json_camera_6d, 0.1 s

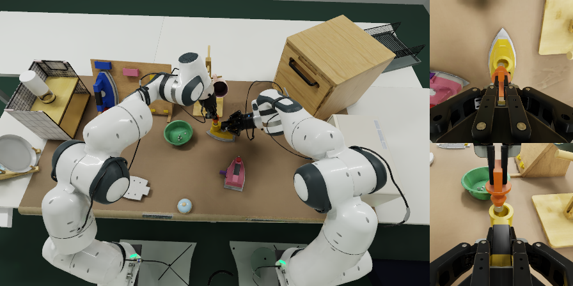R 44 -84 1142, -86 12 49, 15 -87 48, 25. L 2 -122 1080, 26 49 83, 14 -87 47, 9. Camera 1046, 1 -48 -88
{"right": {"position": [0.044, -0.084, 1.142], "rotation": [-0.487, -0.484, -0.726, 0.149, -0.866, 0.477], "gripper": 0.025}, "left": {"position": [0.002, -0.122, 1.080], "rotation": [-0.955, 0.011, 0.297, 0.137, -0.870, 0.473], "gripper": 0.009}}

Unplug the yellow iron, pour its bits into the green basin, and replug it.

{"right": {"position": [0.046, -0.082, 1.144], "rotation": [-0.499, -0.485, -0.718, 0.154, -0.865, 0.477], "gripper": 0.000}, "left": {"position": [0.002, -0.119, 1.087], "rotation": [-0.953, 0.014, 0.303, 0.135, -0.875, 0.465], "gripper": 0.000}}
